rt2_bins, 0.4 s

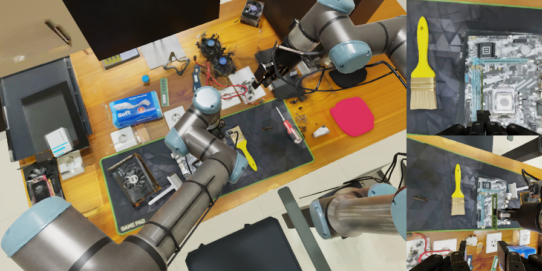R 468 -228 290, -3 49 -87, -5 87 49, 45. L 430 -37 97, 0 -2 -100, -5 100 -2, 3. Camera 126 109 1082, 30 -13 -95, -38 -92 0

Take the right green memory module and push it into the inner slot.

0 128 129 128 128 128 128 122 128 128 120 128 128 128 255
